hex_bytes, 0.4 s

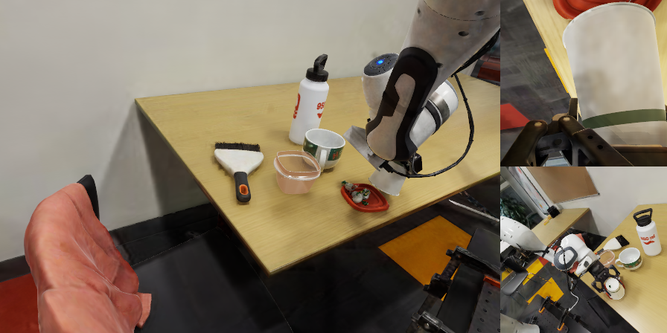R 457 434 751, 53 80 27, -35 -8 93, 71. Camera 534, 7 54 84, 99 -12 0

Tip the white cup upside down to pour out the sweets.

63F8429A87E567D7DBA5A
